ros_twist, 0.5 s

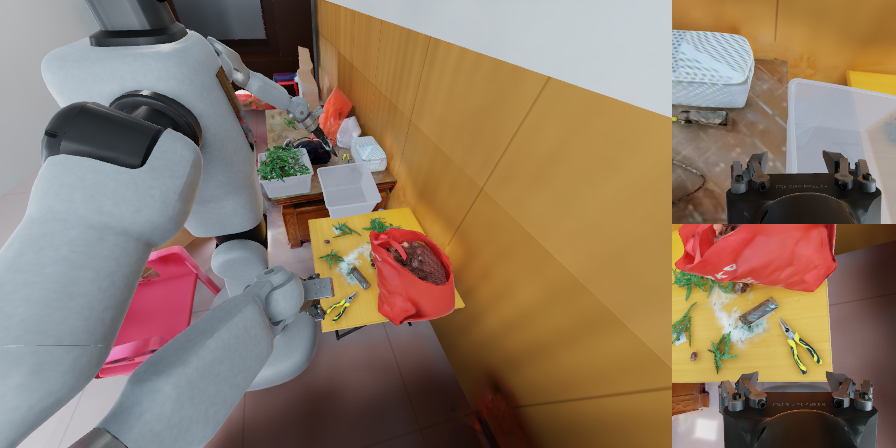R 208 -194 224, 32 31 -89, -6 -94 -35, 79. L 417 605 232, 59 -9 -81, 1 -99 12, 66. Camera 180 -494 880, 14 66 -74, 98 -21 0

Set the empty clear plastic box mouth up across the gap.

right_twist: {linear: {x: 0.000, y: 0.000, z: 0.000}, angular: {x: 0.00, y: 0.00, z: 0.00}}
right_gripper: {position: 0.080}
left_twist: {linear: {x: -0.006, y: 0.001, z: 0.041}, angular: {x: 0.00, y: 0.00, z: 0.00}}
left_gripper: {position: 0.080}
